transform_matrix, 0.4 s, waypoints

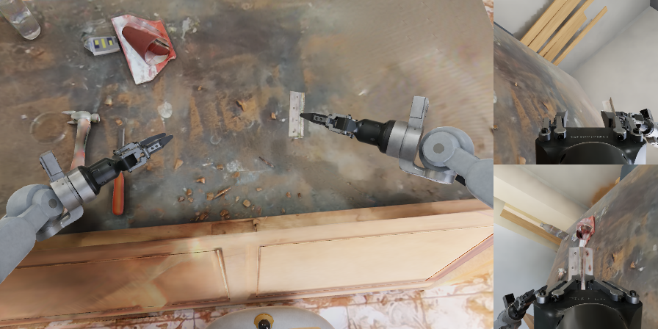R 530 -112 165, 50 82 -29, 26 -46 -85, 7. L 514 197 156, 52 -85 -11, -50 -40 77, 56. Camera 106 58 973, 37 -4 -93, -10 -100 0
right matrix: 0.826 0.258 0.501 0.530 -0.352 -0.457 0.817 -0.112 0.440 -0.851 -0.286 0.165; gripper: 0.007
left matrix: 0.695 -0.499 0.518 0.514 0.346 -0.400 -0.849 0.197 0.630 0.769 -0.105 0.156; gripper: 0.056

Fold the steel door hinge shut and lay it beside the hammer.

right matrix: 0.812 0.385 0.439 0.525 -0.324 -0.329 0.887 -0.065 0.486 -0.862 -0.142 0.176; gripper: 0.000
left matrix: 0.694 -0.540 0.477 0.506 0.395 -0.269 -0.878 0.167 0.603 0.798 0.026 0.163; gripper: 0.057
